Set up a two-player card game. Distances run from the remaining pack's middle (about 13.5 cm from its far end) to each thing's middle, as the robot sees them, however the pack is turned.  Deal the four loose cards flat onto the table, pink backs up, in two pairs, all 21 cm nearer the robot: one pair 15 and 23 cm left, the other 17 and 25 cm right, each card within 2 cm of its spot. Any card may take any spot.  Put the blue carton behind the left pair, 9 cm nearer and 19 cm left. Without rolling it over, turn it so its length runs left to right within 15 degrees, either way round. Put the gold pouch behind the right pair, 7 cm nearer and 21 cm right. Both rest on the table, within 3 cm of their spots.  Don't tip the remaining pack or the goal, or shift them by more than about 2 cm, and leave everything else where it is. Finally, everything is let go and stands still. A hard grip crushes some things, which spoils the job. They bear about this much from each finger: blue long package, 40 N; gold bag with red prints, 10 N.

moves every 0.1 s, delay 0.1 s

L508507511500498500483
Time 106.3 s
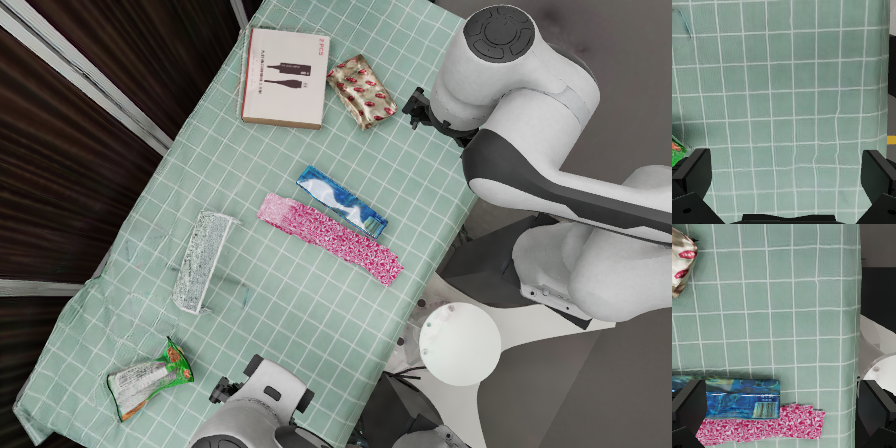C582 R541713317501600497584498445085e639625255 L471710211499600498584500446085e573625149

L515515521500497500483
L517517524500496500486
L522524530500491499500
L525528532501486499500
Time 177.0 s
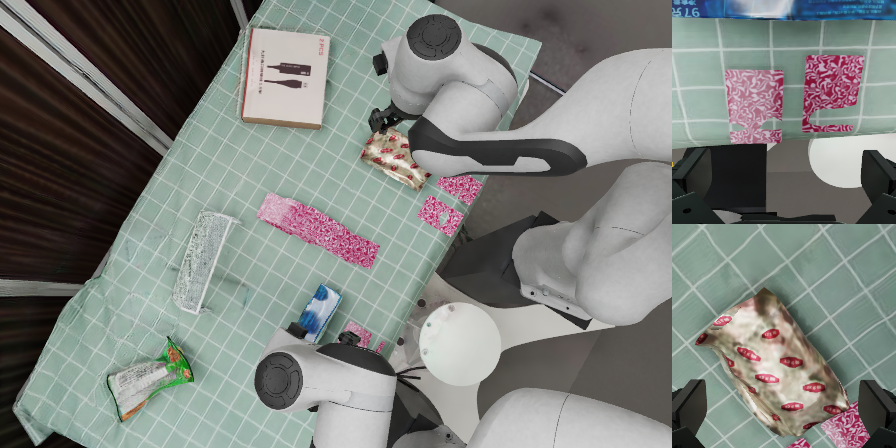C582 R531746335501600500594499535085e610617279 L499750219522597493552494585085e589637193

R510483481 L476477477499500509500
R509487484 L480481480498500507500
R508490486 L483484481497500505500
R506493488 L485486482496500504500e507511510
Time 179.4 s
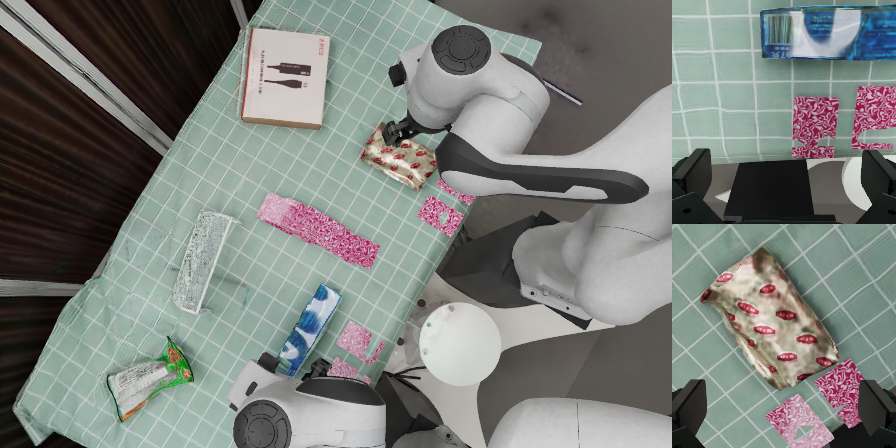C582 R536737327500600500594500535085e625619271 L486737210510599494553500585085e595644197

hold
hold
R501508504500507499478
R503514508500515499478
R503519511500521499480
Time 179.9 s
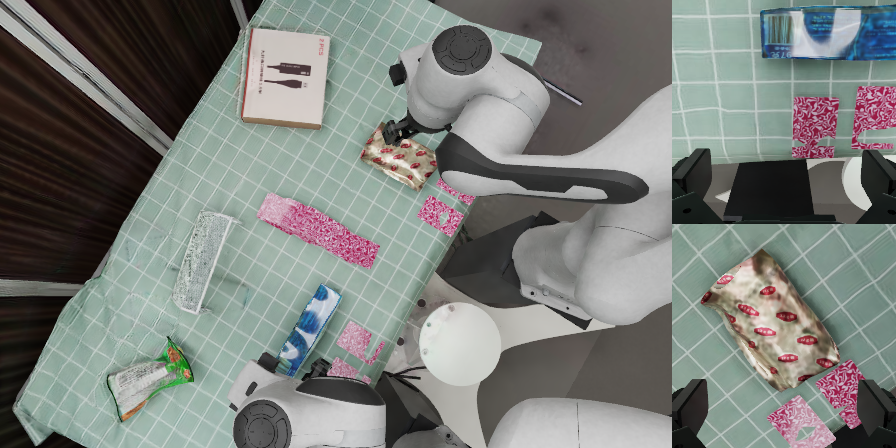C582 R536737327499600500595501532076e625618271 L486737210510599494553500585085e595644197

R503522512500524499494
R502523512499525499500
R501522511499526499500
R500521510498526499500
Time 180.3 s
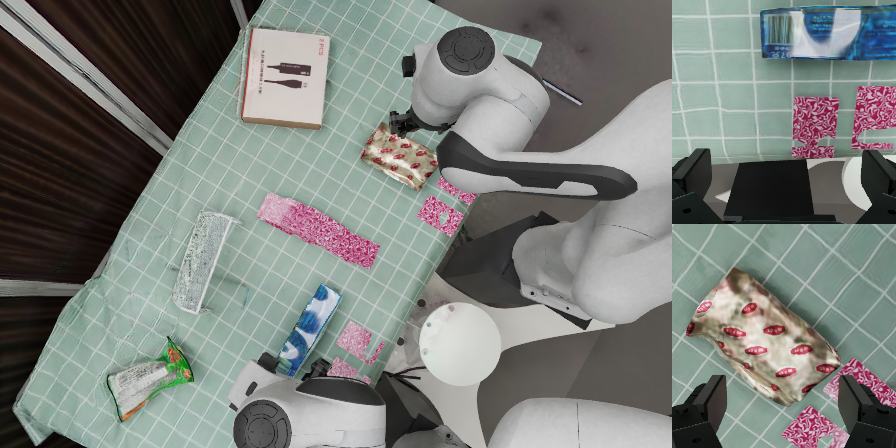C582 R538742331499600502600501509063e622618271 L486737210510599494553500585085e595644197

R500520509498527499500
R499520509498527499500
R499521509498527500500
R499521509498527500500
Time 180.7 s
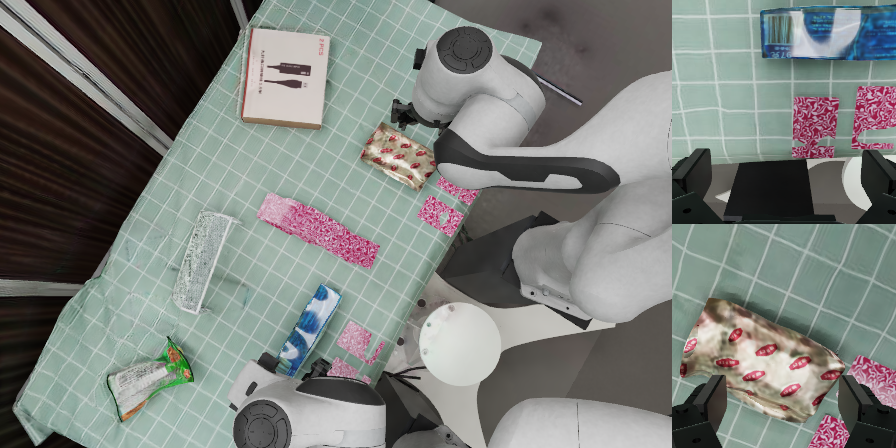C582 R539747334500600502599501483063e617617273 L486737210510599494553500585085e595644197

R499522509498527500500
R500524510497527500500
R500525511497527500500
R501530514498520500500
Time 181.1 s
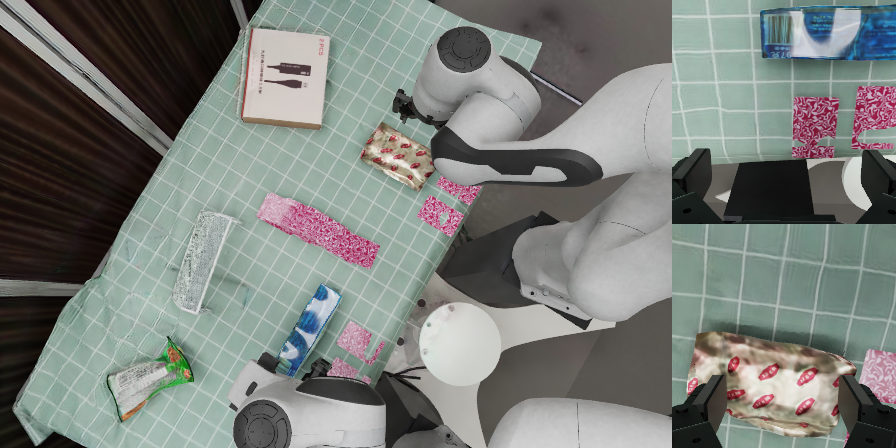C582 R541751336500600502591501458063e612617276 L486737210510599494553500585085e595644197

R502535517498513499500
R502539517498507499500
R502542518497504499500
R501544515498503499500
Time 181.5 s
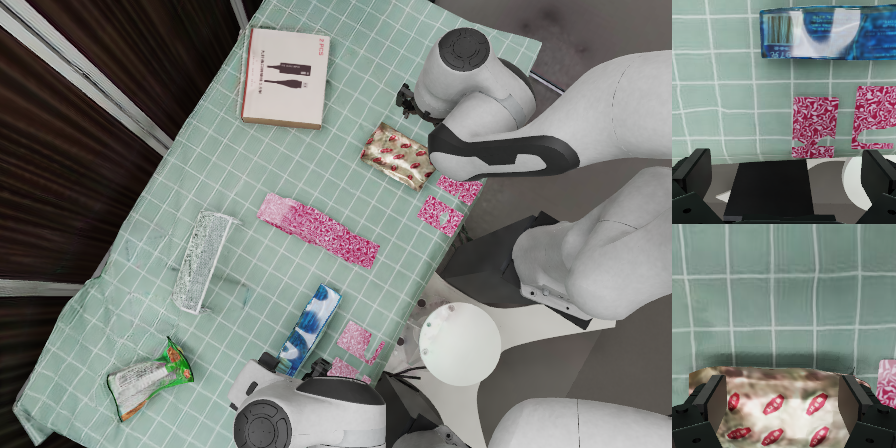C582 R542760340500600502584502446063e604618281 L486737210510599494553500585085e596644197

R499545514
R498540512
R497536511
R495527510
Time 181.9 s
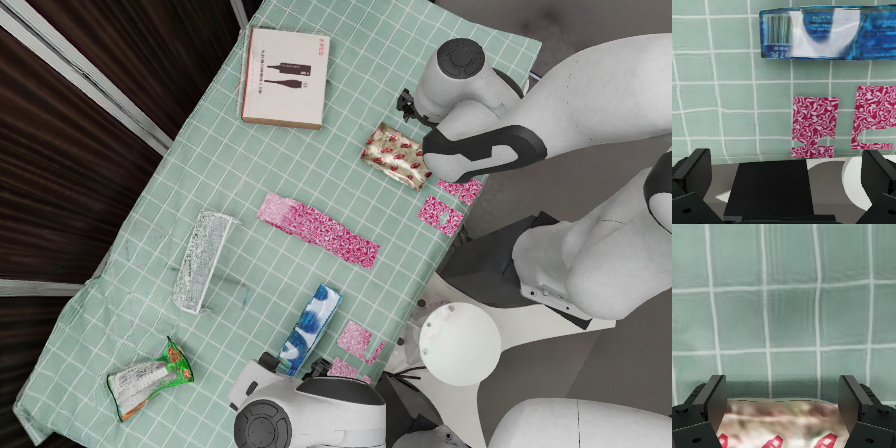C582 R544771341500600502583501445063e595620288 L486737210510599494553500585085e596644197

R494521510
R493514509
R493509507
R492507505
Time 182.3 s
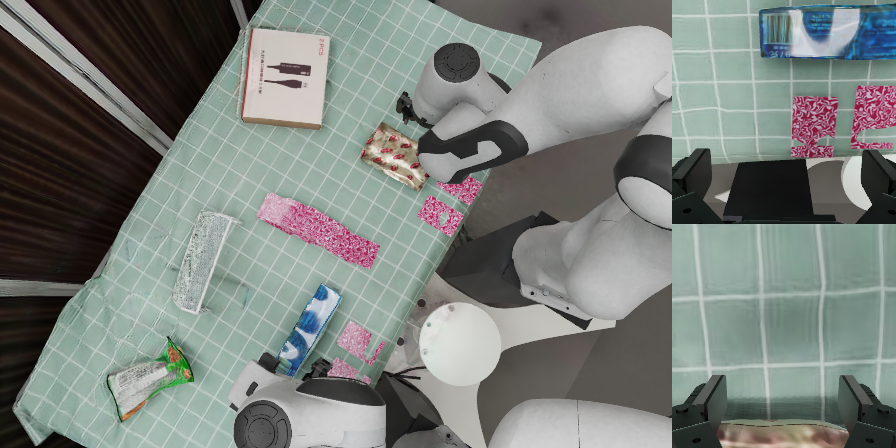C582 R544775342500600502583501445063e590622292 L486737210510599494553500585085e595644197

R490507502
R486508497
R483510492
R480511487
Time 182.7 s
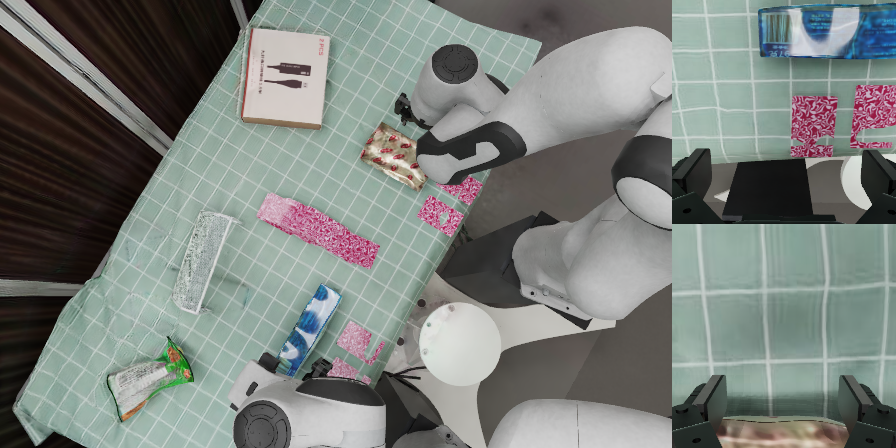C582 R543776341500600502584501445063e589622292 L486737210510599495553499585085e595644197

R478512484
R480511485
R483509488
R487508494
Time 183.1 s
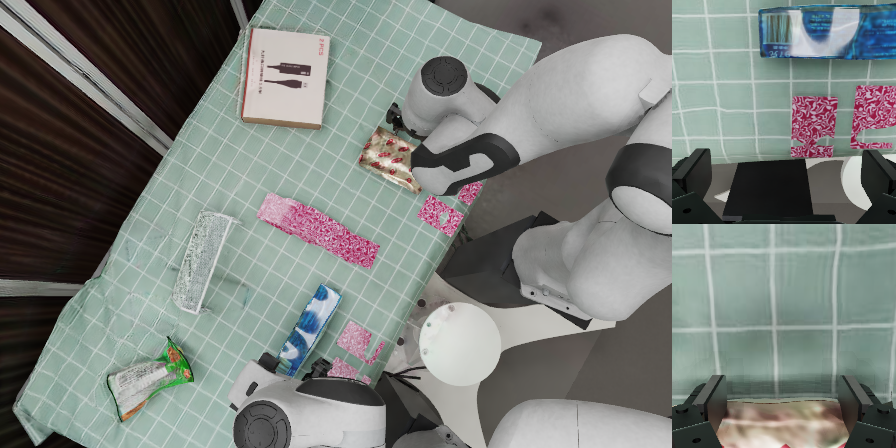C582 R539777337500600502584501446063e587622292 L486737210510599495553499585085e595644197

R491507498
R495505504
R499504508
R501494511
R503485514
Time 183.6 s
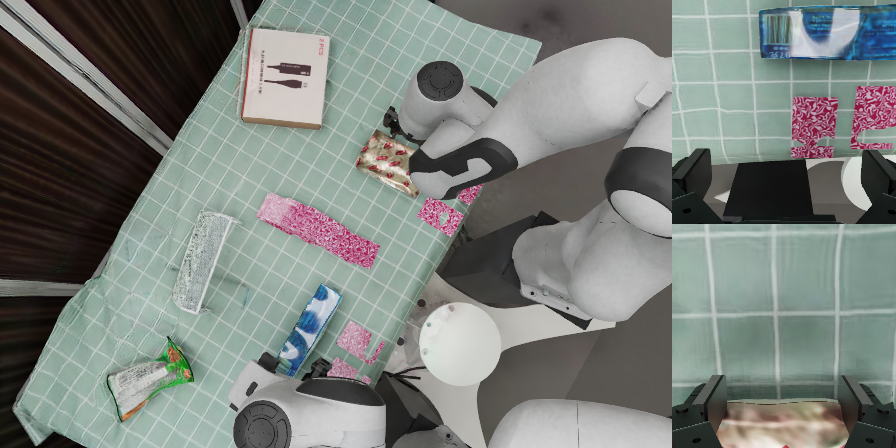C582 R538777336500600501584501446063e587622291 L486737210510599495553499585085e595644197

R503471513
R502458511
R501463508
R501472505
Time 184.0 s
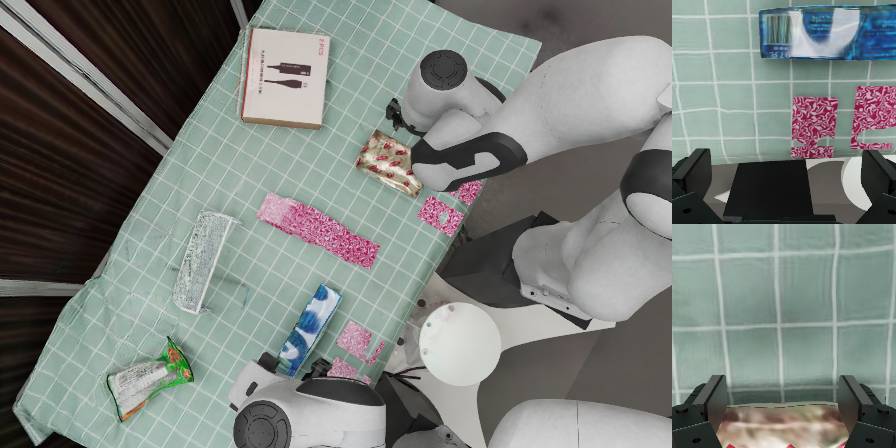C582 R538772338500600501584501445063e591621289 L486737210510599495553499585085e595644197

R502485503
R503494501
R504499500
R504499500
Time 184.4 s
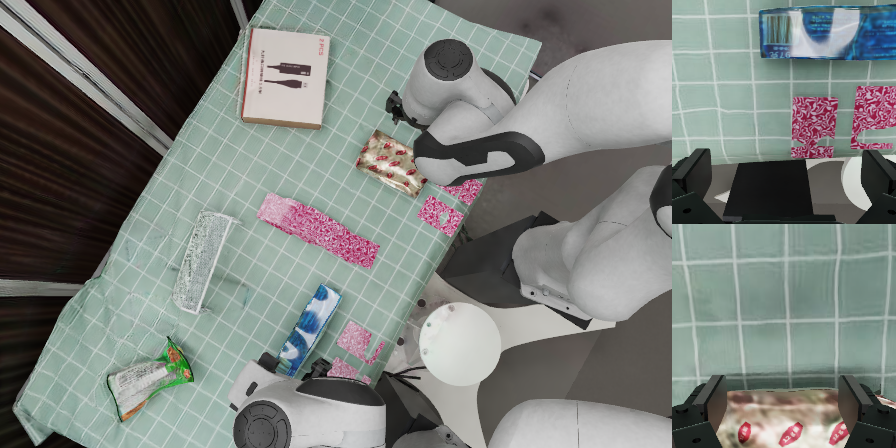C582 R538766339499600502584502445063e596619286 L486737210510599495553499585085e595644197

R503499501
R501498501
R499498501
R497498501
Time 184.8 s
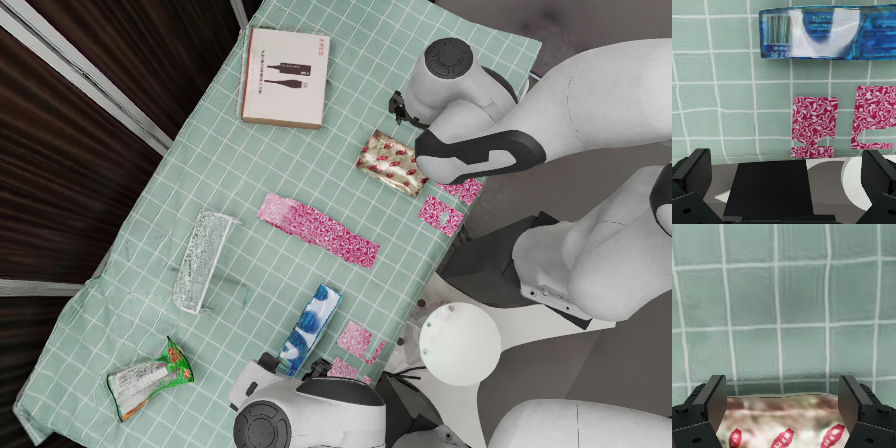C582 R540767339501600501583500445063e596619286 L486737210510599494553500585085e595644197

R497498500
R497498500
R497498500
R498499500
hold
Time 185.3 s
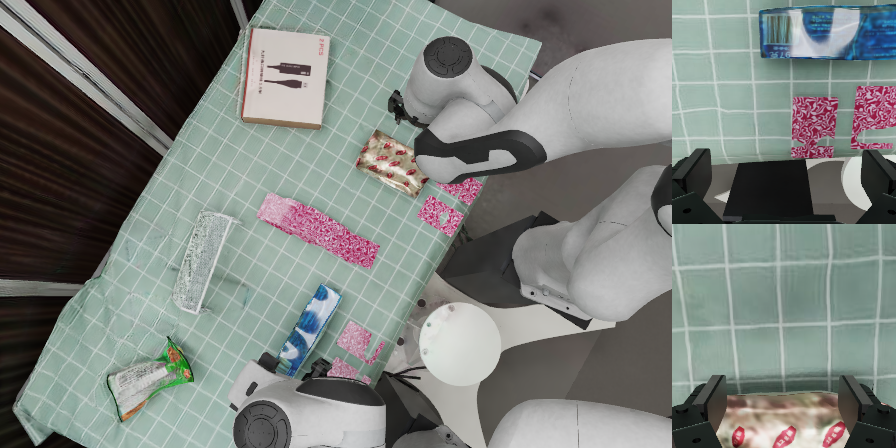C582 R539766339500600501583500445063e597619286 L486737210510599494553499585085e595644197

hold
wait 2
R501485501
R502469502
R502448504500500501522
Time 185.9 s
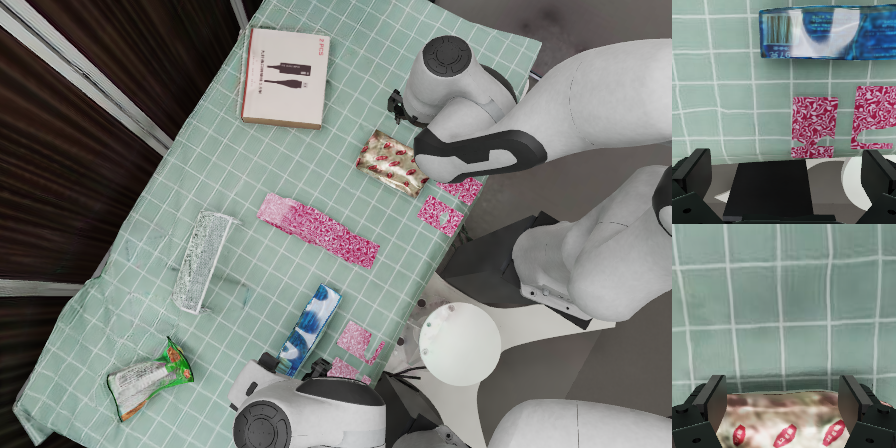C582 R539765339501600500583499445063e598619285 L486737210510599494553499585085e595644197

R503432505500500502522
R504429505501500502521
R506431505501500502509
R506455503
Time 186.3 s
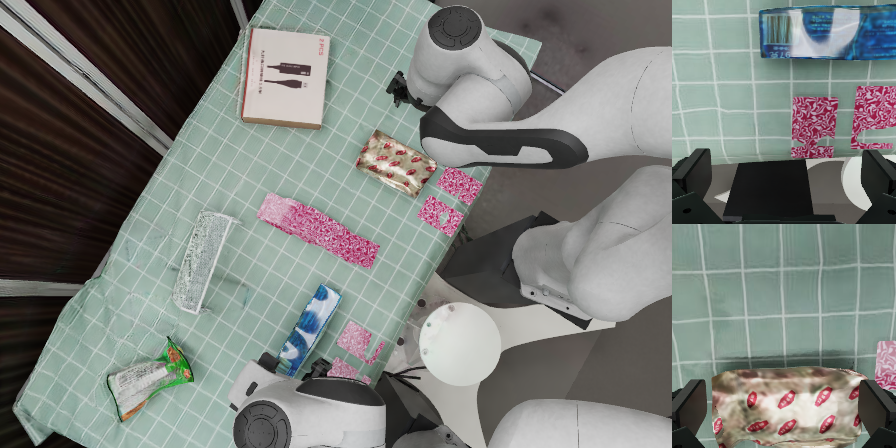C582 R539747341501600500584499445085e610617277 L486737210510599494553499585085e595644197

R505477503
R504495502
R503505503
R503507503
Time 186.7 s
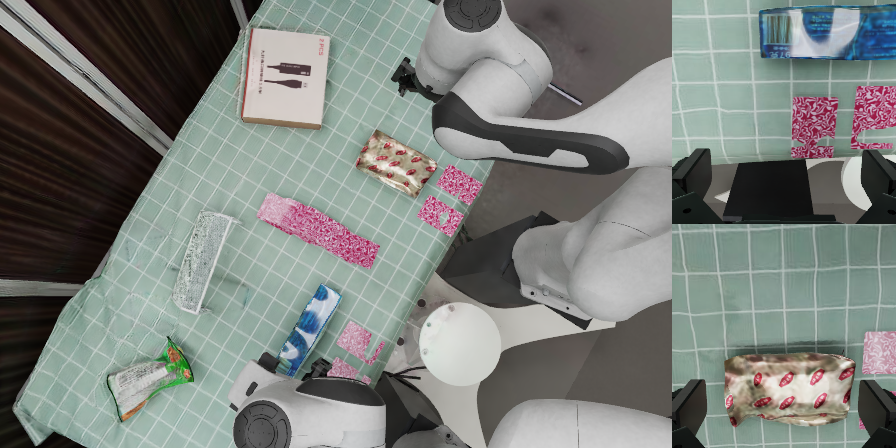C582 R539737341499600500583501445085e619618272 L486737210510599494553499585085e595644197

R503507503
R503507502
R501506502
R500505501
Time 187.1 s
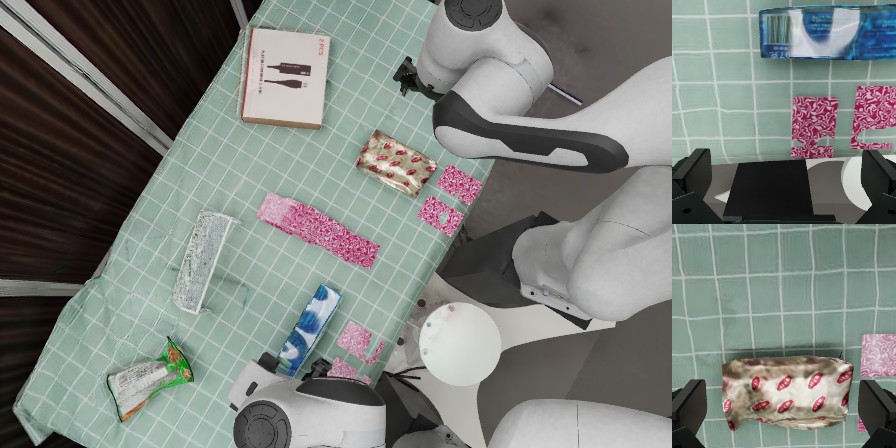C582 R540738341500600500583500444085e618617272 L486737210510599494553499585085e595644197

R498503501
R497501501
R498500501
hold
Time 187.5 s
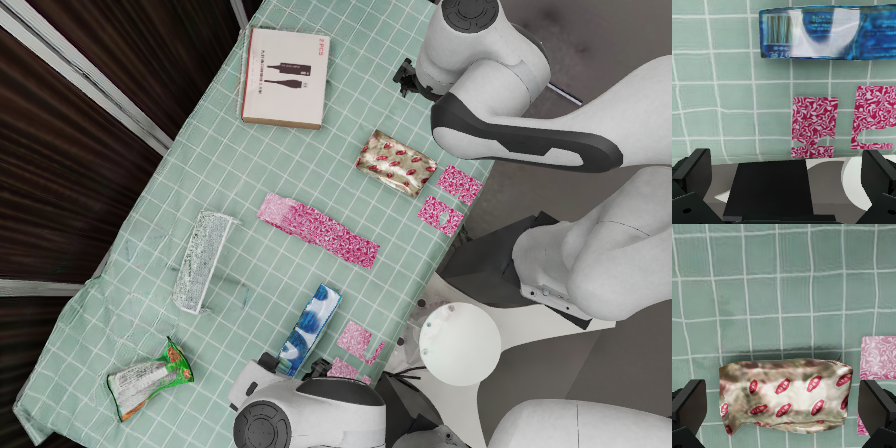C582 R540739341501600500583500445085e617617272 L486737210510599494553499585085e595644197

hold
hold
hold
hold
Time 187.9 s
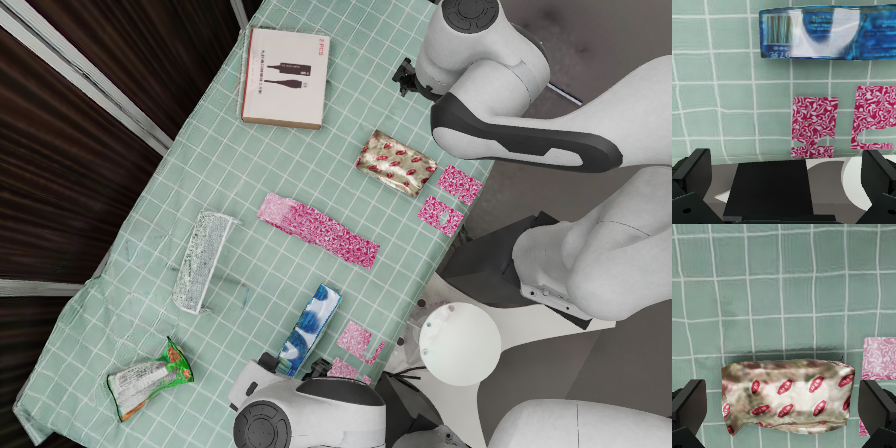C582 R540739341500600501583500445085e617617272 L486737210510599494553499585085e595644197

hold
hold
hold
hold
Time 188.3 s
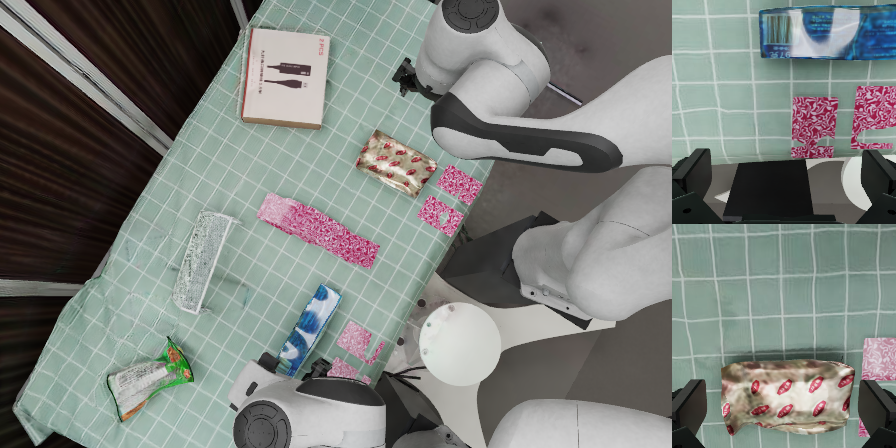C582 R540739342500600501584500445085e617617272 L486737210510599494553499585085e595644197

hold
hold
hold
hold
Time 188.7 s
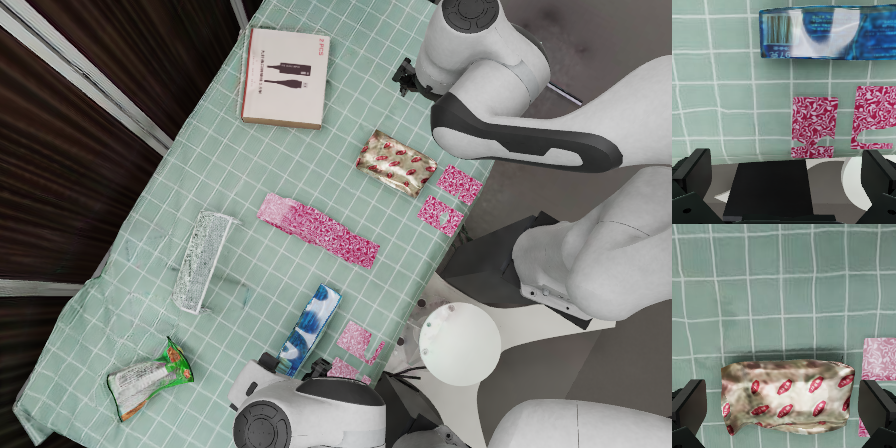C582 R540739342500600501584500445085e617617272 L486737210510599494553500585085e595644197

hold
hold
hold
hold
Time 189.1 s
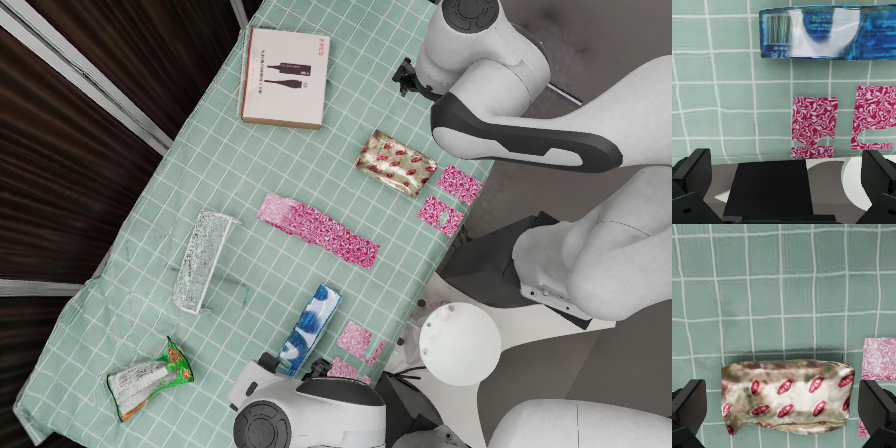C582 R540739342500600501584500445085e617617272 L486737210510599494553500585085e595644197

done
